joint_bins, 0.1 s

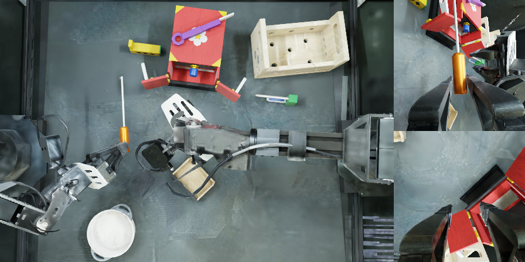R joints -4 23 -10 -15 74 -38, 84 0 139, 25 2 -97, 76 62 21, 33. L joints -32 -14 50 -108 -69 -6, 19 150 193, 67 -59 -46, 4 -58 81, 17. Camera 3 4 952, 7 -2 -100, 0 -100 2

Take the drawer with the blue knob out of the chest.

125 129 126 126 129 111 143 128 128 128 128 128 128 0
